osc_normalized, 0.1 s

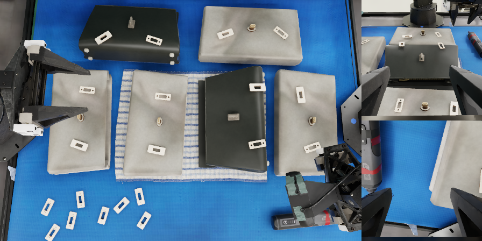R -149 -283 107, 2 -2 -100, 97 22 2, 58. L 0 183 273, 0 -99 -11, -100 -1 2, 59. Camera -159 12 778, 21 1 -98, 1 -100 -1

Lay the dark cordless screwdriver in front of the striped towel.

[-0.061, -0.003, -0.078, 0.001, -0.002, -0.029, -1.00, 0.000, 0.000, 0.000, 0.000, 0.000, 0.000, -1.00]
